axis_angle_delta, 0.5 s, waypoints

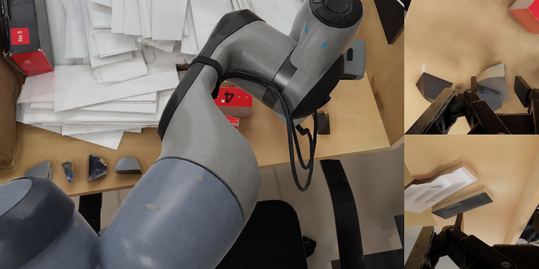R 353 -506 403, 51 -1 -86, -1 100 -2, 87. L 343 -199 42, 9 1 -100, 85 51 8, 52. Camera 6 -11 861, 32 0 -95, -13 -99 -5

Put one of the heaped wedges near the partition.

right gripper: 8.8
left position: 0.6 -0.5 -2.0; rotation: -0.46 -0.87 -0.17 0.7; gripper: 5.2
